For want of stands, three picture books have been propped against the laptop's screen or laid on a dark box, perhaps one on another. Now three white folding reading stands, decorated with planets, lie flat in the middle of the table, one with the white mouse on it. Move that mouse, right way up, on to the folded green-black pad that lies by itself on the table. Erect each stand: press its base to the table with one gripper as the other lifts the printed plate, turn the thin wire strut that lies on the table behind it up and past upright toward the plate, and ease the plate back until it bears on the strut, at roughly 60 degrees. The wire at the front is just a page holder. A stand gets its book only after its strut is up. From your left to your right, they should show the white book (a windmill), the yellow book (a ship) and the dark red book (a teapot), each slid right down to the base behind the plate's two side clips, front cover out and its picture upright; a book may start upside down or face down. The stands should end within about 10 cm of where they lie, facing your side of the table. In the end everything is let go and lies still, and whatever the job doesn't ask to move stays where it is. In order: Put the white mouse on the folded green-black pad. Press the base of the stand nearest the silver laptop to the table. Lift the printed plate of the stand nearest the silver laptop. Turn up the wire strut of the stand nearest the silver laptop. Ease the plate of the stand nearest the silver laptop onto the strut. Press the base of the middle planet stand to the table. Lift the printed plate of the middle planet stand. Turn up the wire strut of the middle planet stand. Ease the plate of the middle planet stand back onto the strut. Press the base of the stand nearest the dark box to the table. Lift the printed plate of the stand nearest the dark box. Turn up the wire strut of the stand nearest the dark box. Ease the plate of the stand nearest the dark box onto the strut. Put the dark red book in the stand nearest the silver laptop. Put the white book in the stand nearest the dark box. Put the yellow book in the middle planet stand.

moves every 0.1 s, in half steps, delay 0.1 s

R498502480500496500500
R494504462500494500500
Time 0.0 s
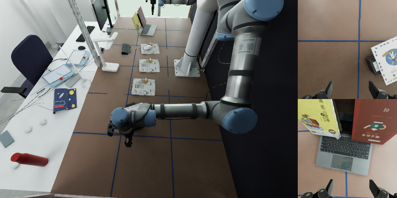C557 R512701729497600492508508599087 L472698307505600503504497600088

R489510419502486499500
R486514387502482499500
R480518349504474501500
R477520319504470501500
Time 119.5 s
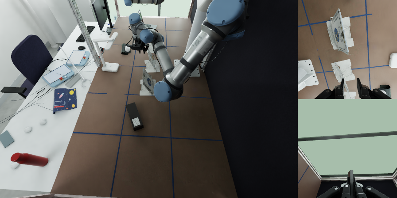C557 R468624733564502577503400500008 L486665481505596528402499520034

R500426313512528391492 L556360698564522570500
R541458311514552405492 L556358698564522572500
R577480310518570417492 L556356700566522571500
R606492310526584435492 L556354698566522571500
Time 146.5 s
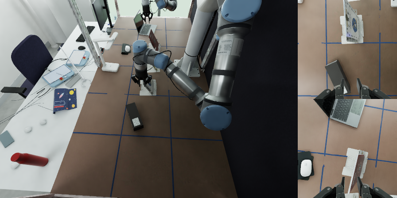C557 R496674620508600500600492506034 L488673393500600500600500494035

R515492615498500515500
R511494576499500511500
R508496546500500506500
R504498526
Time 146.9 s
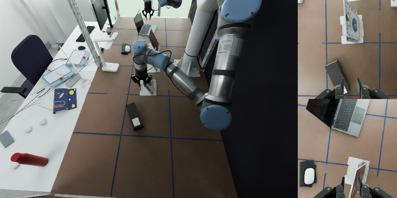C557 R498673635501600500600499506034 L488673393500600500600500494035

R502500514
R502500506
hold
hold
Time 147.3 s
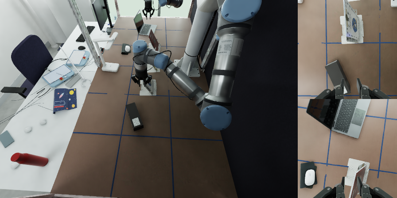C557 R498673637501600500600499506034 L488673393500600500600500494035

hold
hold
hold
hold
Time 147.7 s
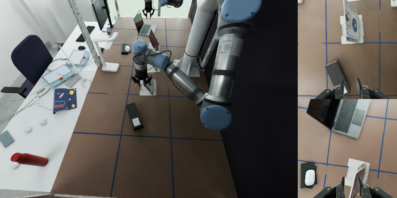C557 R498673637500600500600500506034 L488673393500600500600500494035

hold
hold
hold
hold
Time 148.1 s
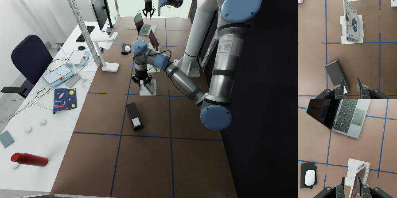C557 R498673637500600500600500506034 L488673393500600500600500494035

hold
hold
hold
hold
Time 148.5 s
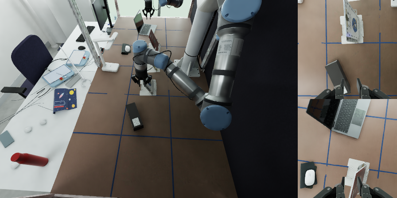C557 R498673637500600500600500506034 L488673393500600500600500494035

done
